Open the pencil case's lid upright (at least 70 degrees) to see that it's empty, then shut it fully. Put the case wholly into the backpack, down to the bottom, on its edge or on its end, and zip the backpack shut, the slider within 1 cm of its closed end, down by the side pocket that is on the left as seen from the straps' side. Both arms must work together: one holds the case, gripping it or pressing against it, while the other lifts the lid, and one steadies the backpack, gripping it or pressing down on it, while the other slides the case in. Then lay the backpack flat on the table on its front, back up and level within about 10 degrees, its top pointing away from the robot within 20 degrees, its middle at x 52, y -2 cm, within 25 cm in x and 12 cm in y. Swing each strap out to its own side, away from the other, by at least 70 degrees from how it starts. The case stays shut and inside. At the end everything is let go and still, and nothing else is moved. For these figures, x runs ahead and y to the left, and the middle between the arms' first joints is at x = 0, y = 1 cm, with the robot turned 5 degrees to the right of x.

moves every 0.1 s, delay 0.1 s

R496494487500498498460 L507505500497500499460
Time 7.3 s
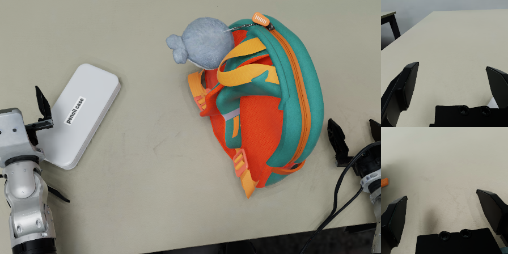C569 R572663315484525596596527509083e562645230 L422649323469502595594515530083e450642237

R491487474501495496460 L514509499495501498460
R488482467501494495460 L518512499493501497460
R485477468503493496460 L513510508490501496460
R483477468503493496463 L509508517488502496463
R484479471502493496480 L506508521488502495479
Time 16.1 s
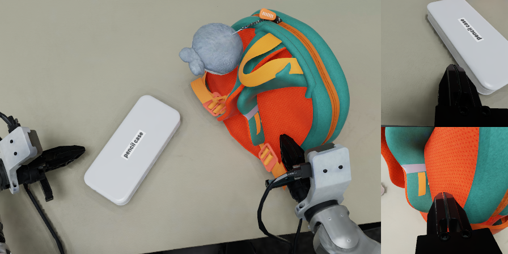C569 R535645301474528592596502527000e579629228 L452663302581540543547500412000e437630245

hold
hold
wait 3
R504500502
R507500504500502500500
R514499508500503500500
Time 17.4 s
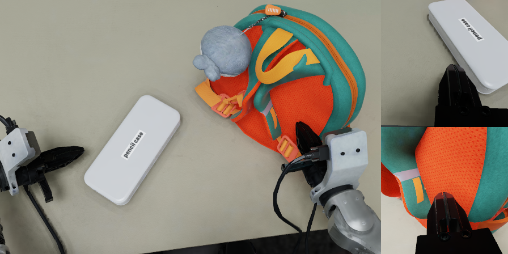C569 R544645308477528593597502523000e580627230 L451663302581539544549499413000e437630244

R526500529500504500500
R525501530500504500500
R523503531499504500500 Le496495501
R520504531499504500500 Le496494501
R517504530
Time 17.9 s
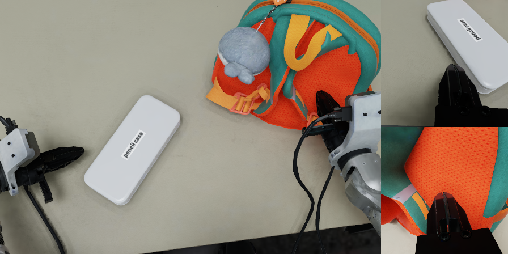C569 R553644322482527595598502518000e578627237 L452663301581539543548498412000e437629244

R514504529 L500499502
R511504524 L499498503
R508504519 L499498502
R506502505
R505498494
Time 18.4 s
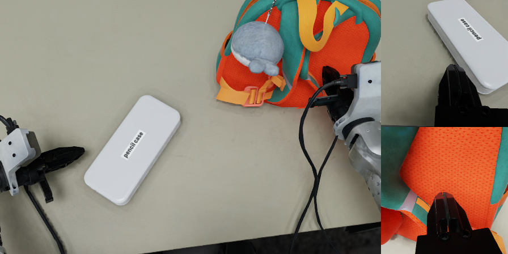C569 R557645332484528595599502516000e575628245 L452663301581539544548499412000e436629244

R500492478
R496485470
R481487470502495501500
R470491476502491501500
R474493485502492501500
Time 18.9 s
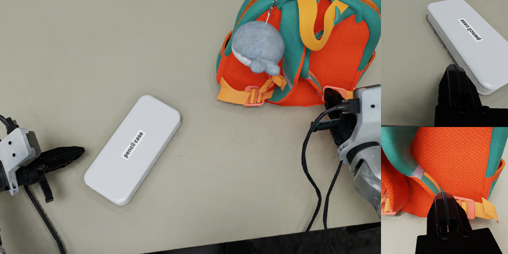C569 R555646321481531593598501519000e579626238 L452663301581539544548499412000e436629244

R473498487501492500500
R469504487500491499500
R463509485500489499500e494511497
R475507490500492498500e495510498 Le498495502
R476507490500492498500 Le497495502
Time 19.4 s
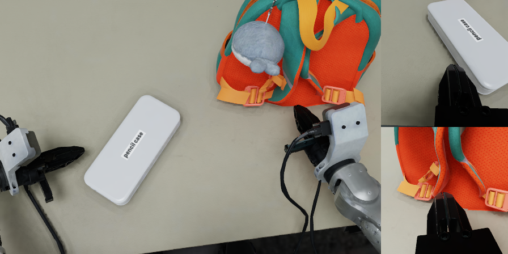C569 R542647314468531590595502532000e579628235 L452663301581539544548499412000e436628244

R471508488500490498500
R463510484499488499500
R474507489500492498500
R474506489500491498500
R469508488500490498500
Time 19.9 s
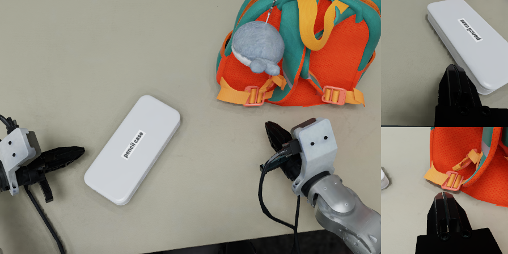C569 R530651309457533584589501545000e577631235 L452663301581539544548499412000e435627245

R462510485499488499500
R474507489500492499500
R474508489500491499500 L500504501
R469509487500490499500 L502507501
R462511484499488499500 L503510499499500499500
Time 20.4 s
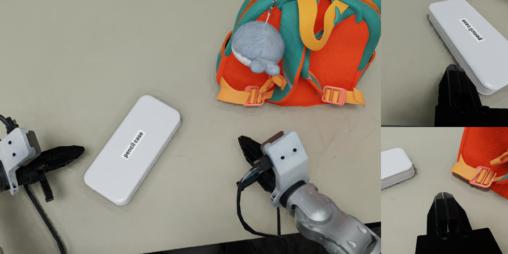C569 R518655303447534578583501556000e574634237 L452663302580539545549499413000e436627245

R475508488499491498500 L503509497
R474508488499491498500 L504509497
R468509486499490498500 L504510497
R461511483499488499500 L505512497
R475509488500491498500 L503510496
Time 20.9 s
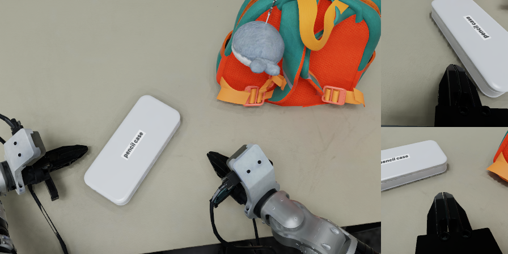C569 R505659297437537568574501568000e569638240 L452666303580538546550499414000e439628249

R475510488500491498500 L502507494
R469510486499490499500 L502504495e498501497
R464511484499489499500 L503502496
R474509487499491499500 L503502496
R479508489500492498500 L503503495
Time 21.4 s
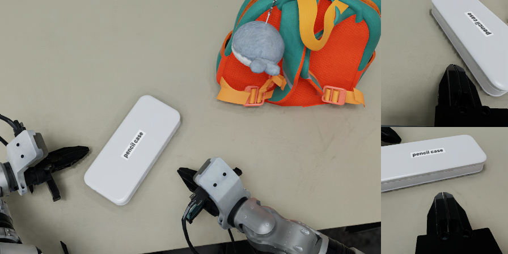C569 R493663291428538558564502577000e564641243 L452667303580538546550499414000e441628251

R480507490500493499500 L503502497
R479505491500493499500 L502502497
R482504492500494500500 L501502498
R485503493500495500500e490505500
R487502493500496500500
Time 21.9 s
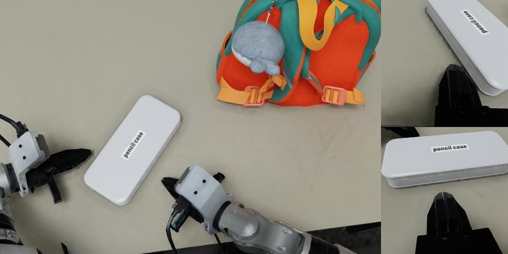C569 R486666288425540552557501582000e560642244 L453668302581539544549498413000e441629251

R489501494500496500500
R490501495500496500500 L500498502
R489501495501496500500 L500498501
R488500495501496500500
R491499496
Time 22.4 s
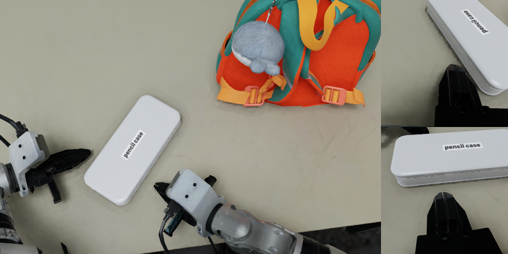C569 R483668286423541549554502584000e557644244 L453668302581539544549498413000e441629251

R493498497
R495498497
R495497497
R495497497
R495497497
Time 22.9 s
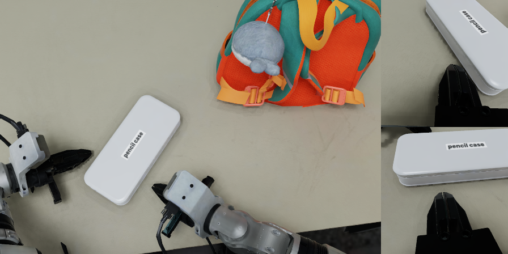C569 R482668286423542548553501585000e557644245 L453668302581539544548498412000e441629251

R496497498
R497498499
R498498499
hold
hold
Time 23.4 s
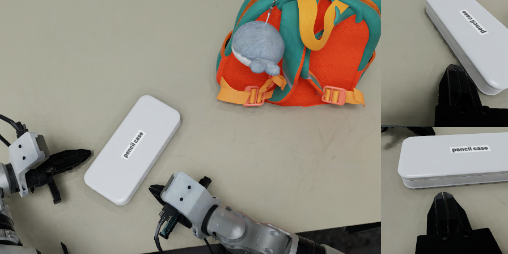C569 R481667285422541547552501585000e556644245 L453668302581539544548498412000e440629250

hold
hold
R494503505 L505503499500497500500
R486505510 L511506496500495501500
R484506512 L517501495
R487505510 L519495499
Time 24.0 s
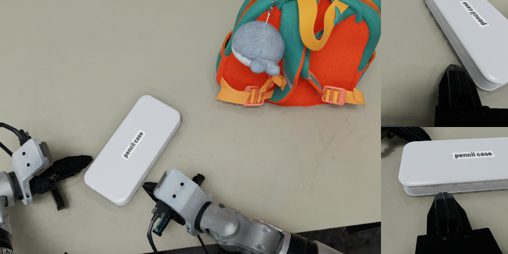C569 R477668287421540547552501586000e553644246 L454670300579541547552497415000e438631244

R492504506 L513494500
R495502504 L511497497501503499500
R496499503 L512499495500505498500
R495496502 L511500494499505498500
R495494495501497502500 L513500488499508498500
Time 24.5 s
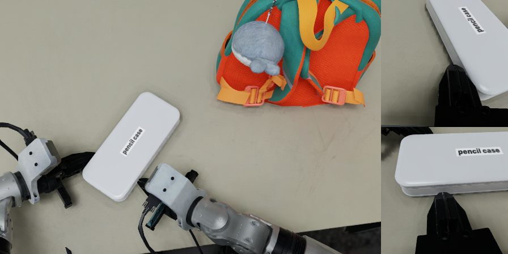C569 R475670289423542547552501585000e550645248 L455669301575541552556500417000e436631239

R496493487501495502500 L514499483499510497500
R496492474501490502500 L516500475499515497500
R495492468501487503500 L518500471499518497500
R494492475501489503500 L515500476499515498500
R494492479501491504500 L514500477499514498500
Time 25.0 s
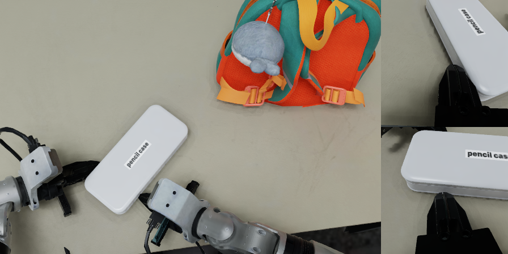C569 R476670281419544538543501590000e553644246 L458668296581540543547500412000e435631237

R494492482501492504500 L514501477499513499500
R496492483501493503500 L513501478499512499500
R496492487502495503500 L512502480498511499500
R497492490502496503500 L510502482498510498500
R497493493502497503500 L509503483498510499500
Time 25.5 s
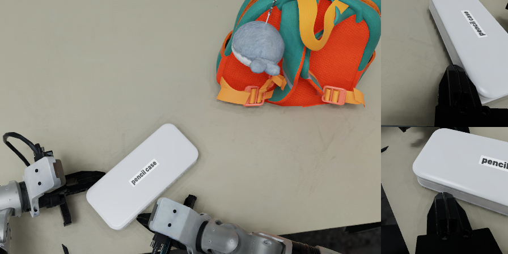C569 R476670272414544528532502595000e556644245 L461668291585540535538501407000e434631236

R497494494502497503500 L509504484498509499500
R497495496502498503500 L509505484498508499500
R497495495501497503500 L509505483498508499500e498498499
R497495497501498503500 L509505483498508499500e498497499
R498495501 L508504487498506498500
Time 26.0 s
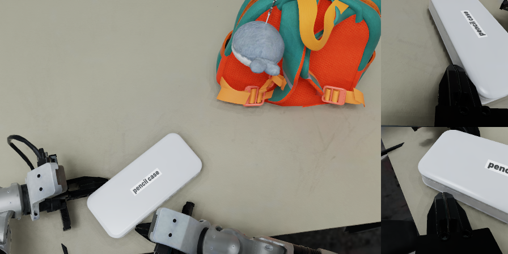C569 R475670268412543522525503597000e557644245 L462668288587540530532501405000e434630235

R499495504502502502500 L508503490498505498500
R499494505502502502500 L506504490497505499500
R499494505502502502500 L506504490497505499500
R499494506502502502500 L506504491497505499500
R499494506502502502500 L505504491498505499500
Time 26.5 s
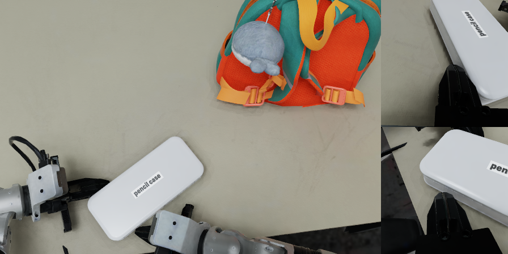C569 R475670267412543520524503597000e557644245 L463668288587539529531501405000e434629236

R499494506502502502500 L505503491498504499500
R499494506502502502500 L506503490498504499500
R499494506502502502500 L506503490498504499500
R499494507502503502500 L505504491497504499500
R499494507502503502500 L505504491497505499500
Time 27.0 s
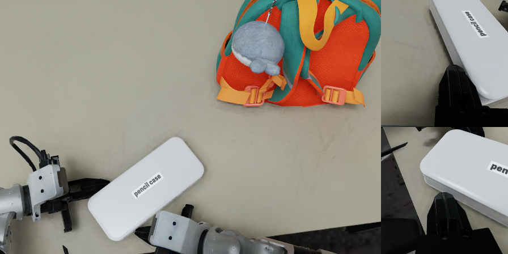C569 R475670266412543520524503597000e557644245 L463668288587539529531501405000e434629236

R499494507502503502500 L505504490497505499500
R499494506502502502500 L505503490498504499500
R499494506502502502500 L505503490498504499500
R499495506502502502500 L505503491498504499500
R499494507502502502500 L505503491498504499500
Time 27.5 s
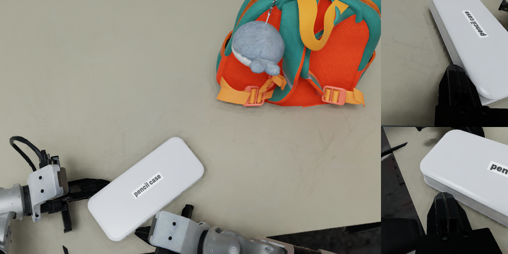C569 R475670266412543520524503597000e557644245 L463668288587539529531501405000e434629236

R499494507502502502500 L505503491498504499500
R501494504502503502500 L503503493498504499500
R503495501502503502500 L501503496498504499500
R505493496502501503500 L498503499498504499500
R505494492502499503500 L496502502498503499500
R503496492501498502500 L496501503
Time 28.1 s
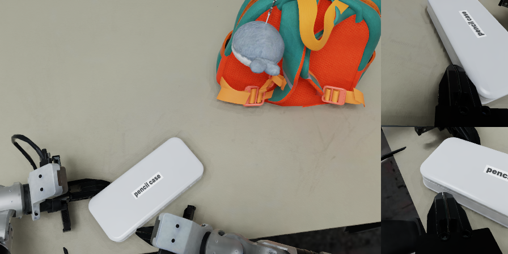C569 R476668266411540522525502597000e558643244 L463669287588539525528499404000e435630238

R500497492500496502500 L494499501
R498496493500495503500 L493497499
R497496493500494503500 L493496500
R497496494500494503500 L493495501
R498498495500494503500 L492495501
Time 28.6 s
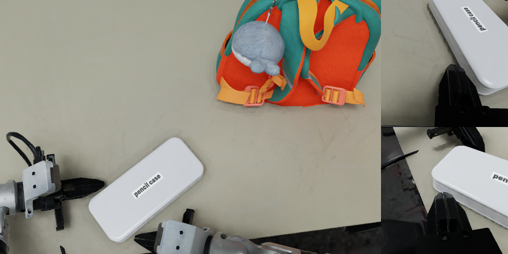C569 R475666263408536517519502598000e560643244 L460669288589539524527498404000e435630240

R498498495500494503500 L492495500
R499499496500496502500 L494496500e498494505
R500500498 L497497500e497495504
hold
R501502500
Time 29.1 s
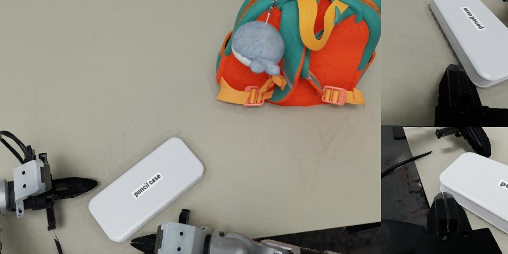C569 R474665262406533511513502599000e559642245 L458668287589539523526498404000e435628242

R501502500 L499499502
R501502500 L499498502
hold
hold
hold
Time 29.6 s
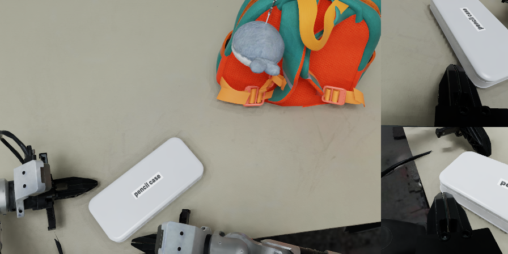C569 R474665262406533511513502599000e559642245 L458667287589539523526498403000e435628242

hold
R500503503 L501502497
R499505505 L503504495
R499506507501500499500 L504504494
R498503507 L504504494501501501500
R497501507 L504503493
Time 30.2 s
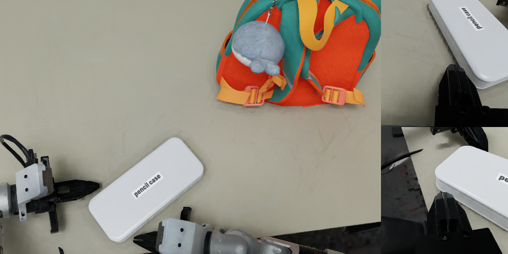C569 R475667263407534511513502599000e559642245 L459668286589538524527498404000e434629240

R495499507 L505503492
R495498506 L505501494
R497498504 L503501496
R499499503 L501501498
R499498502 L500502497
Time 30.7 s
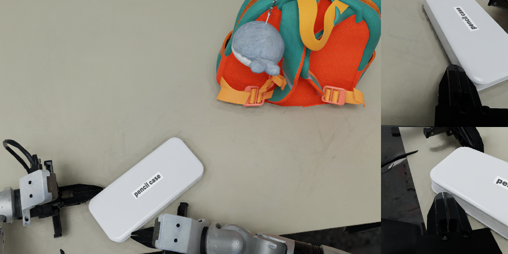C569 R474668265407535511512501599000e558643246 L460668285589538524527499404000e433628238

R499498502 L500502497
R499498502 L500502497
R499498502 L501502498
R499498501 L501502498
R499498502 L501502498
R499499501 L501501498
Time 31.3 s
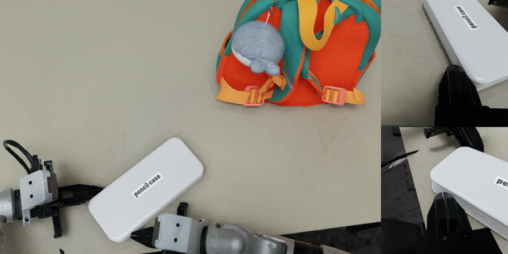C569 R474668265407535511512501599000e558643246 L460669285589539525527500404000e433628237

hold
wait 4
R500497501
R500496501
R500493501
R500490502
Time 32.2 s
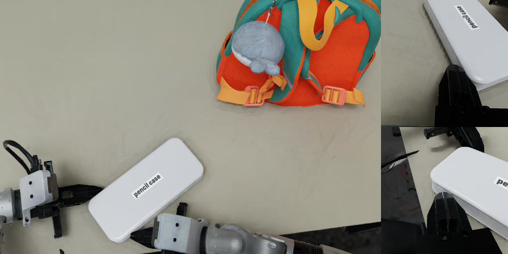C569 R473667265407535510512502599000e557643246 L460669285589539525527500404000e433628237

R500488502
R500487503
R500488500 L499499502
R500489499 L499499503
R499488500 L499499503
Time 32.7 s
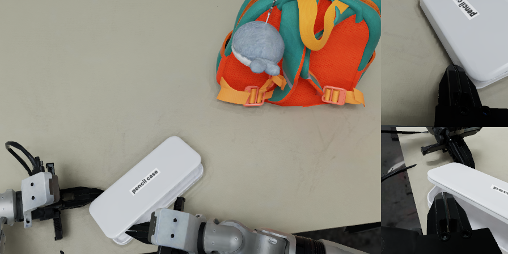C569 R472661266406533512513500599000e557642248 L460669283589539523526498403000e433628237

R499488501 L499498503
R500492501 L499498503
R500494500 L499498503e498495504
R503497495 L499498502e498495504
R506499490
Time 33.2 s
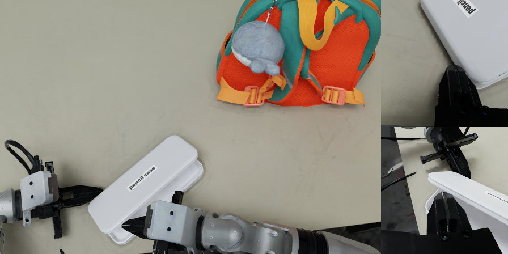C569 R472656268407533512513500599000e557640251 L460669284589539523525499403000e433628238

R508503489499499498500 L492499502
R510509491498499497500 L485497504
R511517496498499495500 L476494495501494499500
R512523500498498494500 L472493484501488497500
R513527503499498492500 L479491474502486496500
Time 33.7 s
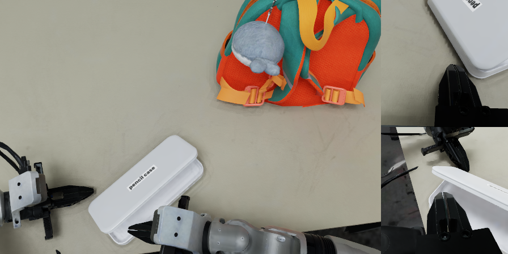C569 R475657266407535512514501599000e559640249 L454668282588539528531498405000e433627237

R514529504499499492500 L489488476504485496500
R510520501499499494500 L506489478505488497500
R506512499499499496500 L516491481504491497500
R504507497499498497500 L520493484503495498500
R504507496 L518496486502496499500
